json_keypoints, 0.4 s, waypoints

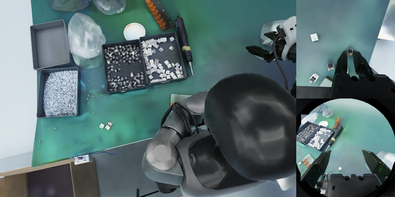R 309 -260 207, 72 37 -59, 41 -91 -6, 82. L 156 -229 12, 12 -49 -87, -95 -31 4, 14. Camera 38 160 756, 26 -5 -96, -19 -98 0
{"right": {"points": [222.0, -304.2, 277.2, 287.7, -214.0, 209.9, 329.9, -306.4, 204.1]}, "left": {"points": [141.4, -170.5, 116.2, 140.2, -233.9, 13.0, 172.4, -223.5, 11.7]}}

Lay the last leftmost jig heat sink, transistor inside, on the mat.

{"right": {"points": [222.0, -304.3, 277.3, 299.1, -238.9, 208.4, 318.6, -281.7, 205.8]}, "left": {"points": [141.3, -170.7, 117.5, 132.8, -236.5, 14.6, 179.2, -221.5, 12.7]}}
